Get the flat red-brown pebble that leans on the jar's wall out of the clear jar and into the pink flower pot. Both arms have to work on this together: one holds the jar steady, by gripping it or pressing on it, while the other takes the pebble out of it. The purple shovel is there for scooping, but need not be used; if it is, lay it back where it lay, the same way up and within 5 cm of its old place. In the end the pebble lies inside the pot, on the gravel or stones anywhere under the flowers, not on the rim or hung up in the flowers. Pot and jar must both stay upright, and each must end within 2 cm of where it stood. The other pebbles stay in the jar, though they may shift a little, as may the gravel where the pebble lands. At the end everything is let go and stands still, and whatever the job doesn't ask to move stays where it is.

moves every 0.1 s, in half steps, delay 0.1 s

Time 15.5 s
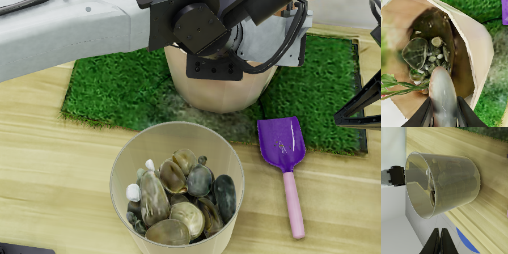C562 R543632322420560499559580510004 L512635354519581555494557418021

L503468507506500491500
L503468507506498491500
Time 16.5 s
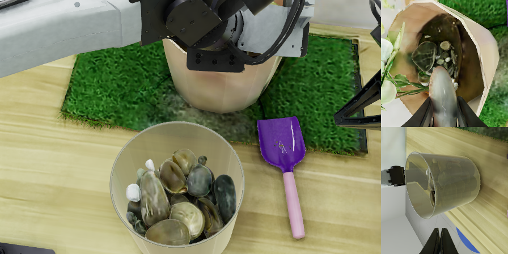C562 R543632322420560499559580510004 L513631355523579556495559419021

hold
hold
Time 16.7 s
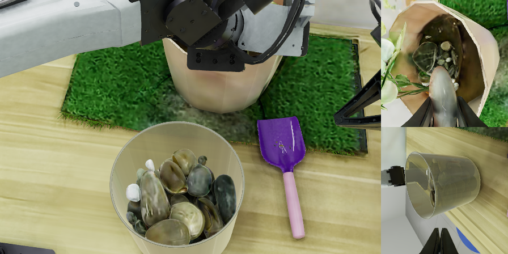C562 R543632322420560499559580510004 L513631355523579557496559419021

L501518508
L507534517498500500500
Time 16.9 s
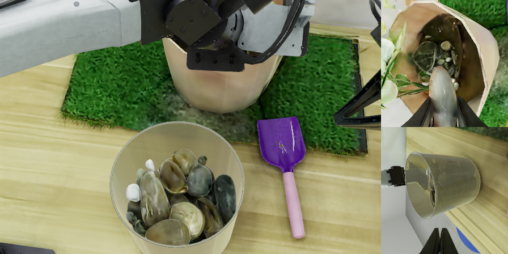C562 R543632322420560499559580510004 L513631355523579557495559419021

L510560529494500501500
L508592533489500506500
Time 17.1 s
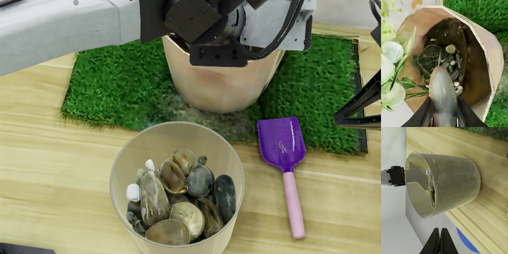C562 R543632322420560499559580510004 L515630357526577558498561421021

L504598520486502513500
L505604515483504516500
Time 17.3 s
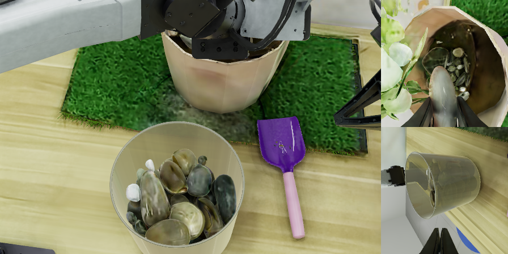C562 R543632322420560499559580510004 L515632361526577559500561421021

L507596517482504512500
L505582515483504509500
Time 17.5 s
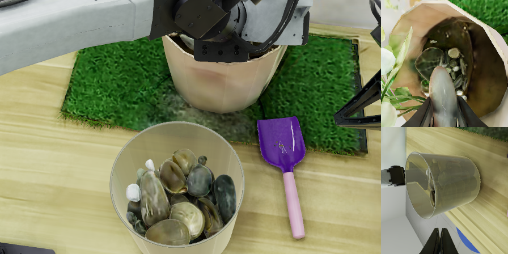C562 R543632322420560499559580510004 L516636363525578557499559419021

L503582514483504509500
L506576511483504509500
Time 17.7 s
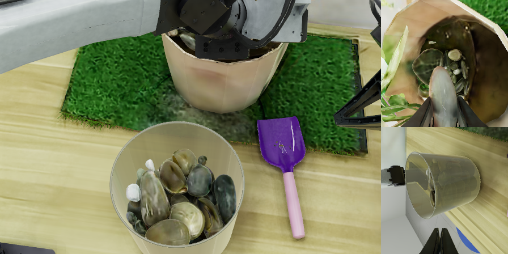C562 R543632322420560499559580510004 L516639365525579556499558418021

L506576511483504509500
L505570507485504509500
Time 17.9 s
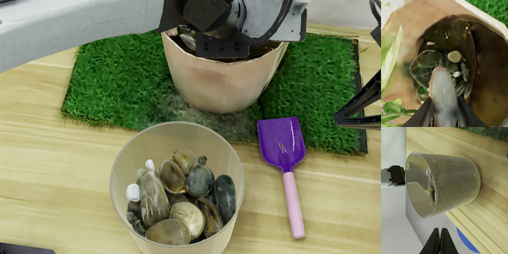C562 R543632322420560499559580510004 L516642366524581554498556417021

L508556509489504506500
L508546509491504504500
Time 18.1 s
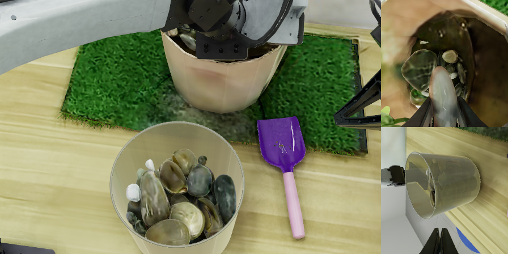C562 R543632322420560499559580510004 L516644367523582552497554416021

L508546511491504504500
L510546512491504504500
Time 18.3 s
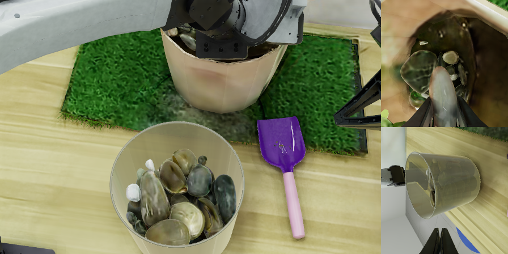C562 R543632322420560499559580510004 L516645368523582552497554416021

L511544514491502504500
L512540512492502501500
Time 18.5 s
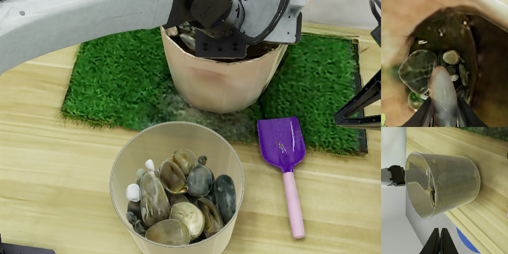C562 R543632322420560499559580510004 L516647369522583551497553415021

L512534508492502501500
L511530502494504501500
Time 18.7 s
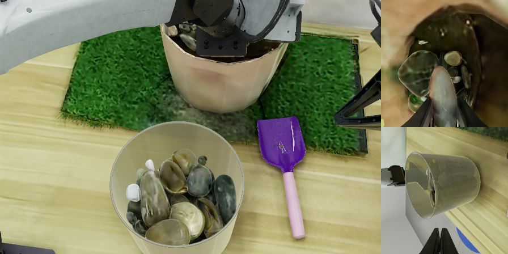C562 R543632322420560499559580510004 L516648371522583551497553415021

L510530500494504501500
L508532499493502503500
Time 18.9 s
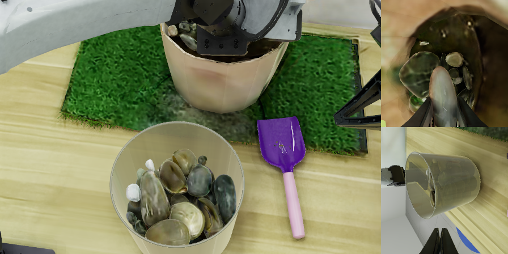C562 R543632322420560499559580510004 L516647371522583551497553415021

L506532499493502503500
L506528499494502503500
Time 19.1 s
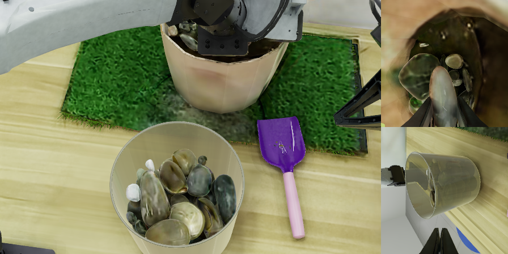C562 R543632322420560499559580510004 L517649371522583551496552415021

L502516500
L502508500
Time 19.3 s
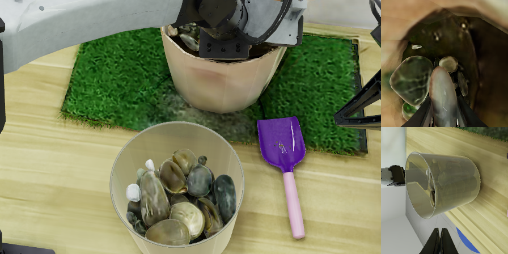C562 R543632322420560499559580510004 L517651371522584549496551414021

L500506500
L498506498
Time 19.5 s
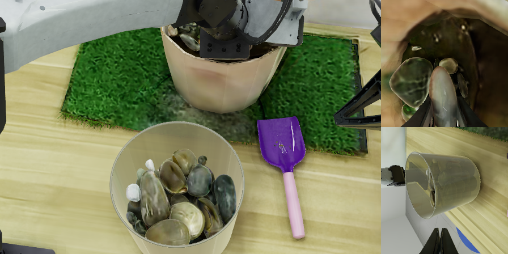C562 R543632322420560499559580510004 L517651371522584549496551414021

L498506498
L498506498
L498506498
L498506498
L498506498
L498506498
L498504498
L498504498
L498504498
L498504498
L498504498
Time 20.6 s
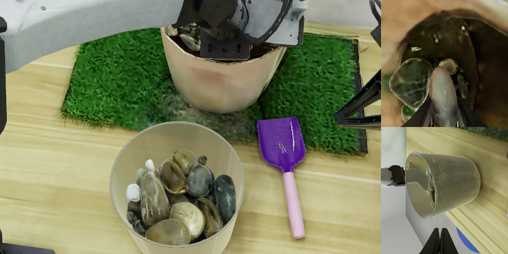C562 R543632322420560499559580510004 L517651371522584549495551414021

hold
hold
